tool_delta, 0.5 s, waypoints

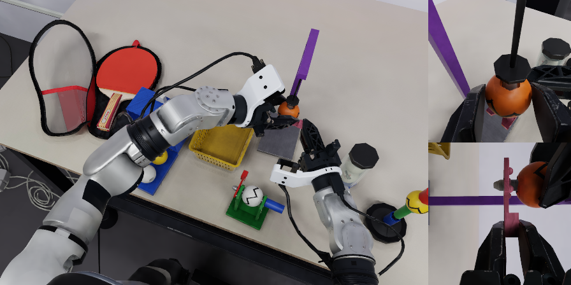R 172 546 330, -20 0 98, 0 -100 0, 12. L 135 518 347, 87 41 27, 29 -1 -96, 40. Camera 687, 0 88 48, 100 0 0

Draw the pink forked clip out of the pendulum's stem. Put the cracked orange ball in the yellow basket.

R480501484500500500488 L507501498499503500494
